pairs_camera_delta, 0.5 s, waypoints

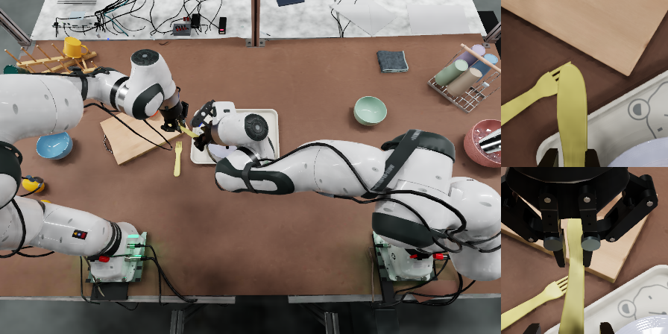R -180 -117 947, -56 -6 82, 52 -80 29, 43. L -266 -150 1000, 1 37 93, 52 -79 31, 21. Camera 1040, -1 -36 -93

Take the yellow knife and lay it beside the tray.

R: position x=-4 y=+0 z=+6 rotation rx=-0.1 ry=+0.0 rz=+0.1 grip=+1 | L: position x=-1 y=+1 z=-4 rotation rx=+0.0 ry=-0.2 rz=-0.2 grip=-21
